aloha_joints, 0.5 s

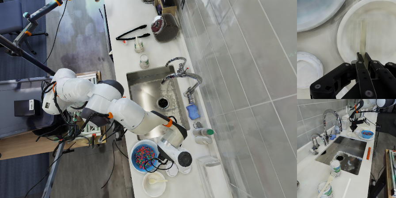R joints -22 51 -19 -80 21 131 -12, 592 -437 218, 3 -1 -100, 59 81 1, 8. Camera 433 -297 1244, 4 24 -97, 99 -16 0
[-0.390, 0.895, -0.325, -1.402, 0.358, 2.286, -0.211, 0.10]

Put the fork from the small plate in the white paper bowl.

[-0.568, 0.735, -0.246, -1.529, 0.386, 2.368, -0.642, 0.00]
